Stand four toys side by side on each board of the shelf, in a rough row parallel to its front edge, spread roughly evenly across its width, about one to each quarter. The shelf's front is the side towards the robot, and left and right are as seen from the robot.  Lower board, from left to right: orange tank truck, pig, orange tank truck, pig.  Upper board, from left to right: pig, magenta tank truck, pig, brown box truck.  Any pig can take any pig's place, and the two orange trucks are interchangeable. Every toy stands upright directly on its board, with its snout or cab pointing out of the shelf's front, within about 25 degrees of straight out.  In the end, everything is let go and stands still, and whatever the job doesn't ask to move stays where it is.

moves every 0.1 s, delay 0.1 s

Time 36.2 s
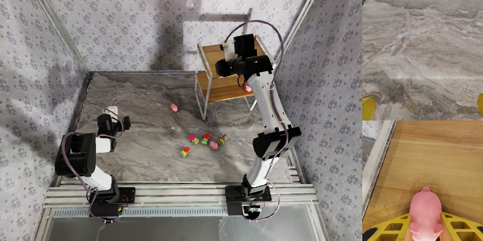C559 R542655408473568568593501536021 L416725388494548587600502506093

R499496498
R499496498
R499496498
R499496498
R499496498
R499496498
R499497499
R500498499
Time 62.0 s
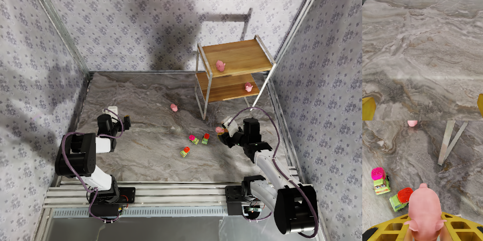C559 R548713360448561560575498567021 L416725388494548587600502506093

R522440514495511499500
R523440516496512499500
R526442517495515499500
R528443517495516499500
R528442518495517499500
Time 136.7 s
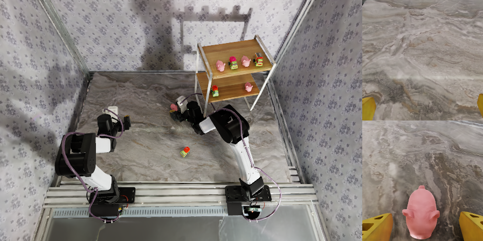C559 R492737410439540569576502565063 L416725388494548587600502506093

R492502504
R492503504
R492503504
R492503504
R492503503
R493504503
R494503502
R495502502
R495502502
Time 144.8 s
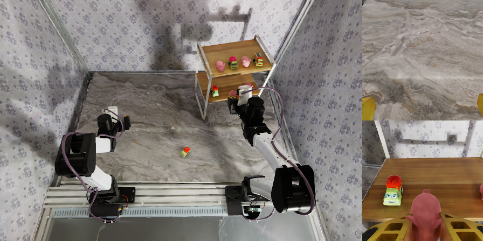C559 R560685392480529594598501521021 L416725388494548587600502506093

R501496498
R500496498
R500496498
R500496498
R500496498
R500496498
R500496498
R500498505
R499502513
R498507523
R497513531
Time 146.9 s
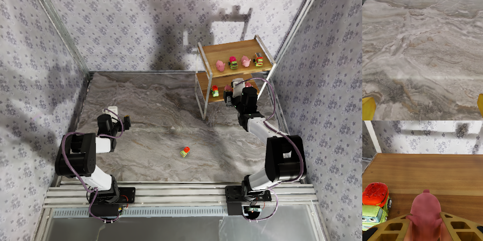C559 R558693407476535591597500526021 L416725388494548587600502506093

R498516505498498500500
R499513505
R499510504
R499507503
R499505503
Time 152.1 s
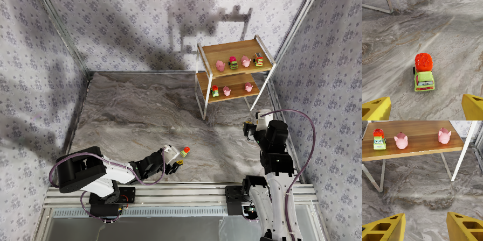C559 R575683355495548587600500506038 L496727335567548556563501423064

R503499493499503500500 L505492504502498497500
R503499493 L505492503502498497500
R503499493 L505492503501498497500
R503499493 L505493503501498497500
R502499493 L505493503501498497500
R502499493 L505493503501498497500
R502499493 L505493503502498497500
R503499493 L505493503502498497500
R503499493 L505493503501498497500
R503499493 L504494503501498498500
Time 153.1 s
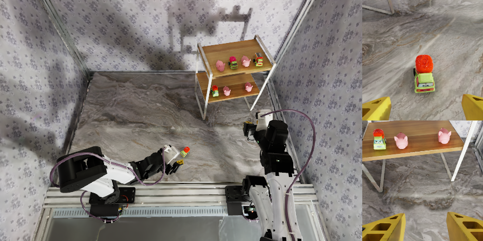C559 R575683355495548587600500506038 L496727335567548557564501423064

R502499493 L504494503501498498500
R502499493 L504494503501498498500
R503499494 L504494503501498498500
R502500495 L504494503501498498500
R502500496 L504495503
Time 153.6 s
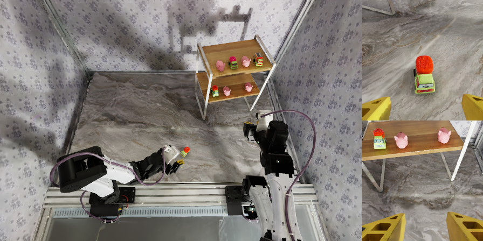C559 R575683355495549587600500506038 L497726335567547557564501423064

R502499496 L503496502
R502499496 L501499501
R502499496
R502499496
R502499496
R502499496
R502499496 L505503504
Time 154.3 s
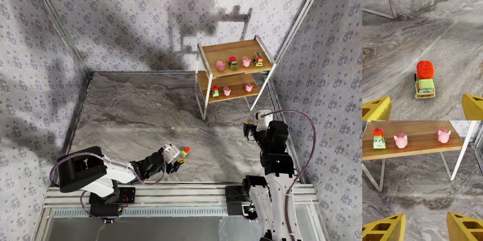C559 R575683355495549587600500506038 L497725336567546558565501424064

R502499496 L510506508500501500500
R501500497 L515512513
L517512514501503498500
L514508513501503497500
L512504511502503496500
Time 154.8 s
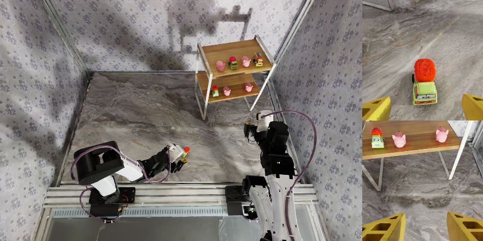C559 R576683354497549587600499505038 L501732339565549558566502425064

L512501508503504496500
L510504506502504497500
L507505505502503498500
L506503505501503498500
L505503504501503498500
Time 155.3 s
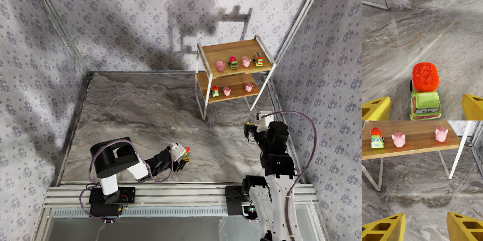C559 R576683353497549587600500504038 L504735341566547558565501424064

L504504504501503498500
L503507503501503499500
L502505502501503499500
L502500502501503499500
L502497502501503499500
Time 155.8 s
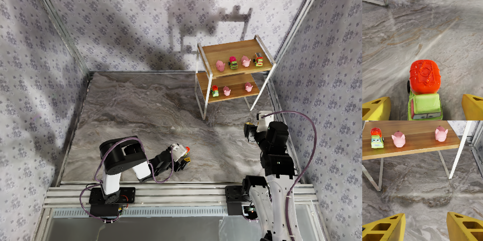C559 R576683353497549587600500504038 L505738342567547558565501424064

L501498502
L500499501
hold
hold
L500499501500502500460
L499499501500502500460
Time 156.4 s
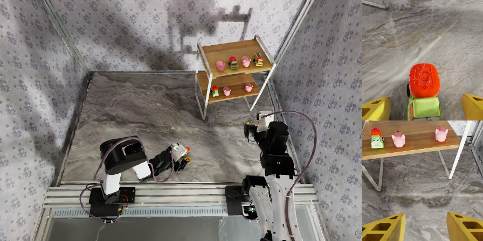C559 R576683353497549587600500504038 L505738342567546558565501424055

L500500501500502500476
L500500500500502500493
L500500500500502500493
L500500500500502500493
L500491500
L500482500
L505470503500499500490
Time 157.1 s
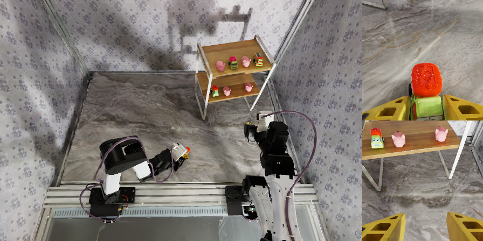C559 R576683353497549587600500504038 L505737342568546558565501424029

L510461507500497500490
L518469512499491502504
L521482516497485505500
L511500510496487507490
L510507512496483508490
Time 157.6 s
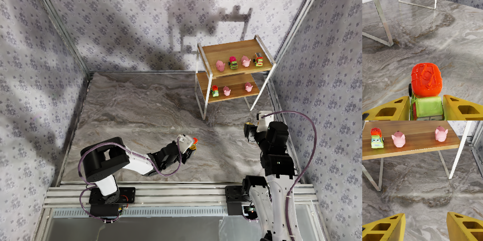C559 R576683353497549587600500504038 L515719347567538563569498428029

L511513517495479509504
L511511515496482507500
L515510518497480505500
L514515520497477506490
L510516515497481506490
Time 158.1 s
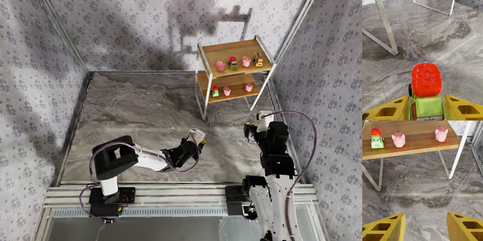C559 R576683353497549587600500504038 L525718354553541574582497442029

L512518513497480506504
L513519513497478506500
L513518512498481506500
L509526509498482507490
L502531507498483508490
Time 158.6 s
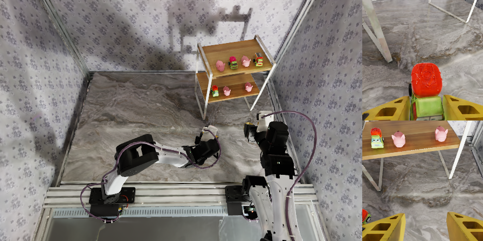C559 R576683353497549587600500504038 L537721360537543582592495461029

L503530507499485507504
L497531504499489507500
L493528502499492507490
L493525502500493506490
L494522502500495506504
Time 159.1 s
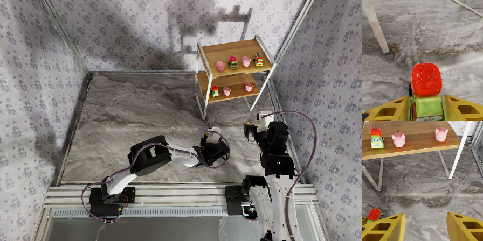C559 R576683353497549587600500504038 L541729363526545585596496472029

L494519501500496506500
L493516500500496505500
L493515500500496505490
L493515500500497505490
L493517500501497505504
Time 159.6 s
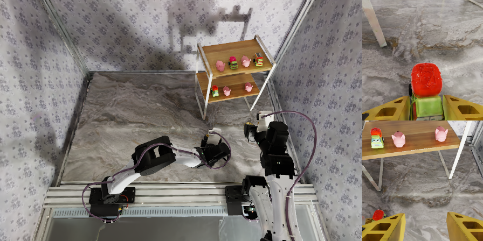C559 R576683353497549587600500504038 L542733363524545586597496474029

L493517500501497505500
L493513501501497505500
L494509501501498504490
L495504501501498503490
L495504501501498503504
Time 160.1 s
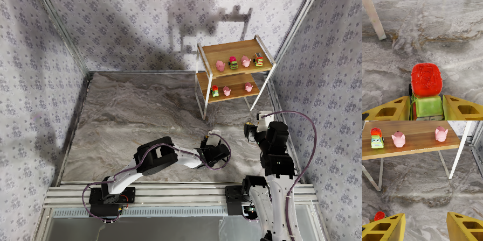C559 R576683353497549587600500504038 L541737363523546586597499475029

L495504501501498503500
L495504501501498503500
L495504501501498503490
L495504501501498503490
L495504500501498503504
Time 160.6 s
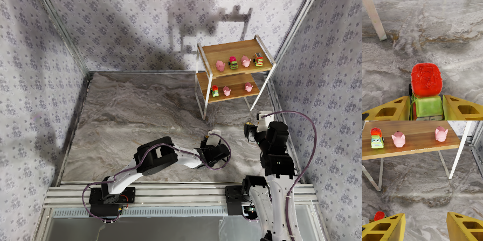C559 R576683353497549587600500504038 L541737363523546586597499475029

L496504500
L497503499
L498503499500500502490
L498503499
L498503499499500502504
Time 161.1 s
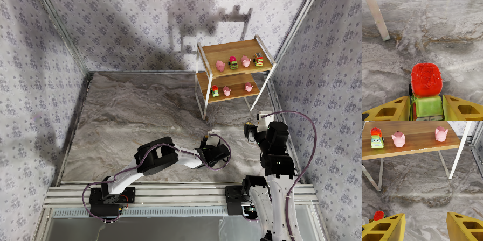C559 R576683353497549587600500504038 L541737364521545587597500476029

L498503498
L498503498
L498503498499500502490
L498503498
L498503498499500502504
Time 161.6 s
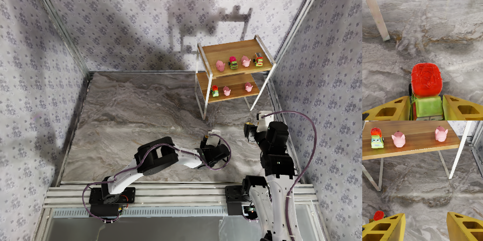C559 R576683353497549587600500504038 L541737364521545587597500476029

L498503498
L498503498
L498503498499500501490
L499502499
L499502499500500501504
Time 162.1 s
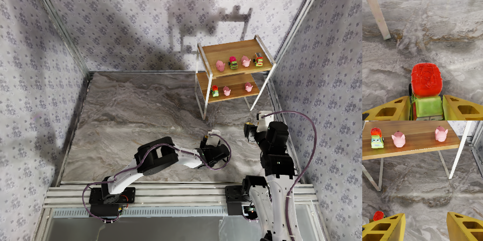C559 R576683353497549587600500504038 L540737364520546587597501477029

hold
R500500500500500500525 L500502499500500501531
R500500500500500500525 L500501499500500500531
R500500500500500500514 L500501499500500500520
L500502499
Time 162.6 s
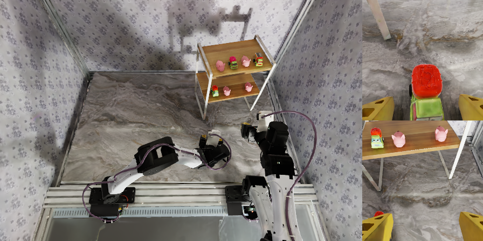C559 R576683353497549587600500504063 L540737364520546587597501477058

L499502499
L500502499
L499492497
L499483495
L496470490
L495456485
L484446486
L471445488501499497500
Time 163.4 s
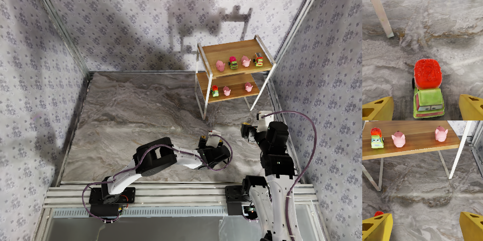C559 R576683353497549587600500504063 L539734361519547586597503476059

R495507502499501500500 L449456491500497499500
R489514504497501501500 L435466493499496501500
R480527506495504501500 L426471495499496501500
R478540508492509502500 L424469498499495500500
R472552509491515502500 L422468502500494499500
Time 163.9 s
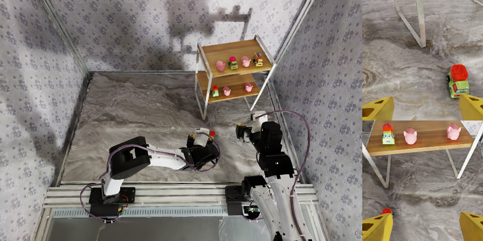C559 R568686353492551585600500510063 L521718356518547586598502478059

R472555510493521502500 L422470503499494499500
R471552507500525502500 L422474501499494500500
R473548505508528502500 L422478499498495501500
R475543504517528503500 L423481498497495502500
R476539505523527504500 L423484496496496503500
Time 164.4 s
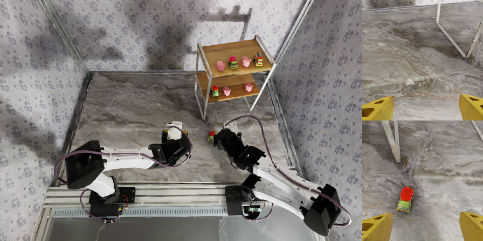C559 R549710353501562578600495503063 L492705357511545589599498489059

R480532506526524505500 L423486495496497504500
R483524506526521506500 L424489493495498505500
R490512506523517508500 L425491491494499505500
R495506505519514507500 L427492489493500506500
R501498506514511506500 L429495487493502507500
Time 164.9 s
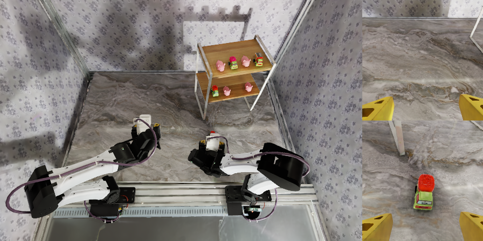C559 R538726352516547587599494485063 L461692358502543590600495501059

R503494505510508504500 L431497485492503507500
R505493504508506502500 L437500485492505507500
R506494503506504500500 L445500485492507506500
R506496502505504498500 L460499486493510505500
R507498501504503497500 L473495488494513503500
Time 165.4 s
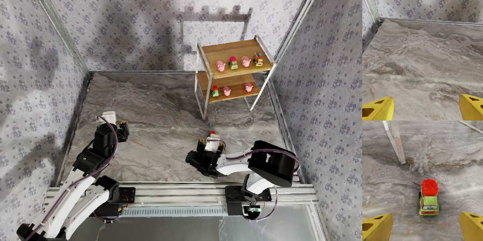C559 R536726353518541589598502480063 L428685355487546588599499516059

R507498501503503497500 L490490492498516501500
R507499501503503497500 L500487495501516500500
R507499500503503496500 L511490497502517500500
R507499500502503496500 L516490498504515499500
R508499500502503496500 L515490499505512499500
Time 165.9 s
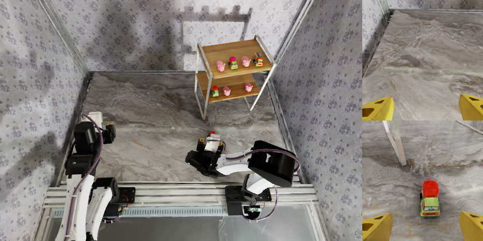C559 R536725353518541590598503479063 L417685352488553584599502513059

R508499501502503496500 L512490499505509499500
R508500500502503496500 L510489499505507499500
R508500500502503496500 L509489499505506499500
R508500500502503496500 L508489499506506499500
R508500500502503495500 L508488500506506499500
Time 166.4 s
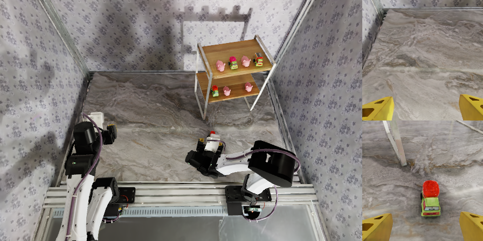C559 R536725353518541590598503479063 L419685352492553584600502509059

R508500500502503495500 L508488500506506499500
R507500500502502495500 L508489500506506499500
R506500500501502496500 L508489500506506499500
R506500500501502496500 L508489500506506499500
R506500500501502496500 L507489500506506499500
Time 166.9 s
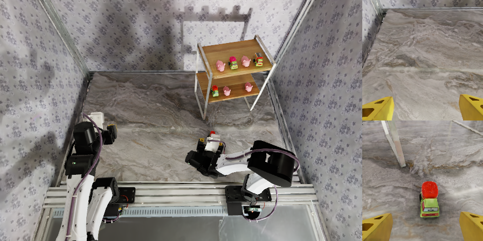C559 R536725353518540590598503478063 L419685352492553584600502508059

R506500500501501496500 L507489500506505499500
R506500500501502496500 L506490500505505499500
R507500500501502495500 L506491501504504500500
R506500500501502495500 L506491501504504500500
R506500500501502496500 L505491501504504500500
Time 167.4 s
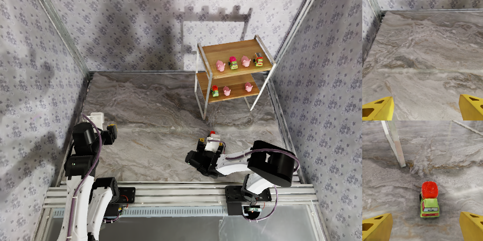C559 R536725353518540590598504478063 L419684352494552585600501507059

R506500500501501496500 L504491501504503500500
R506500500501501496500 L505491501504503500500
R507501500501501495500 L505492501504504499500
R507501500501502495500 L504492501504503499500
R507501500501502496500 L505492501504503499500
R507501500501502496500 L505492501504503499500
R507501500501501495500 L505491501504503499500
R509504506501502495500 L504492501504503499500
R511507512501503495500 L505492501504503499500
R513515518501503495500 L505492501504503499500
R515519520500503494500 L505492501504503500500
R513520516499501495500 L505492501504503499500
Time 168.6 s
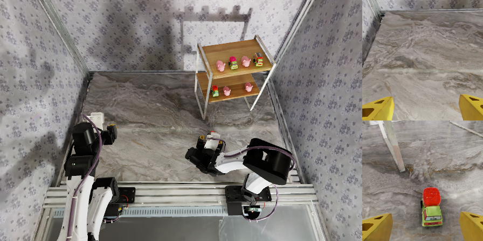C559 R537726357521538590597504475063 L420684352494552585600501506059

R508519512499499496500 L504492501504503499500
R504518508498498497500 L504491501504503499500
R504518506498498497500 L505492501504503499500
R505517504498499497500 L505492501504503499500
R506516503498499497500 L505492501504503499500
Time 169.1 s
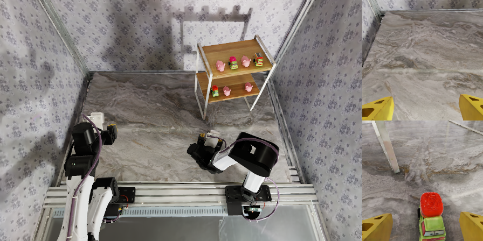C559 R538731363523536590597503474063 L420684352494552585600501506059

R507517502497499497500 L505492501504503500500
R507516501497499497500 L505492501504503499500
R507517501497499496500 L504492501504503499500
R507515499497499496500 L504492501504503499500
R508513498497499496500 L505492501504503499500
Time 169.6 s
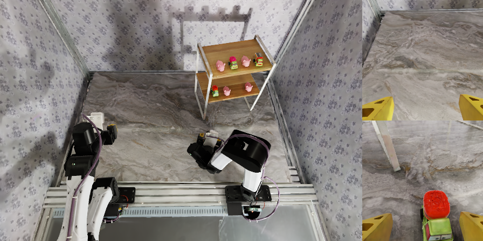C559 R538734364523536590597504474063 L420684352494552585600501506059

R508509498497499497500 L505492501504503499500
R508509497497499496500 L505492501504503500500
R509510497496499496500 L505492501504503500500
R509510496496499495500 L504492501504503499500
R510510496496499495500 L504492501504503499500
